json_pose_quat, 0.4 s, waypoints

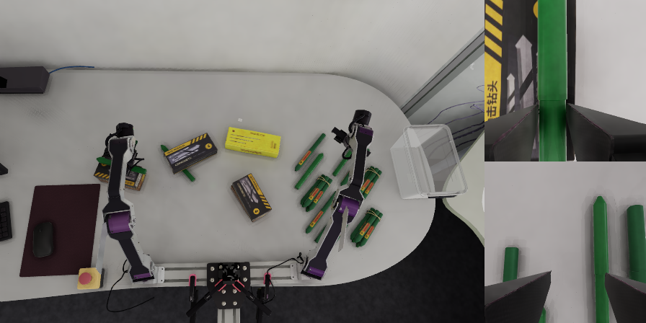R 484 -486 108, 23 -19 -95, -65 -76 0, 47. L 400 391 100, 5 27 -96, 96 -27 -3, 24. Camera -7 14 1301, 33 -6 -94, -2 -100 5
{"right": {"position": [0.484, -0.486, 0.108], "rotation": [0.053, 0.928, -0.340, 0.141], "gripper": 0.047}, "left": {"position": [0.400, 0.391, 0.100], "rotation": [0.095, -0.790, -0.597, -0.101], "gripper": 0.024}}

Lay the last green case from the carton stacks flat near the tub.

{"right": {"position": [0.474, -0.432, 0.147], "rotation": [0.050, 0.929, -0.338, 0.141], "gripper": 0.048}, "left": {"position": [0.394, 0.390, 0.155], "rotation": [0.091, -0.788, -0.599, -0.107], "gripper": 0.000}}
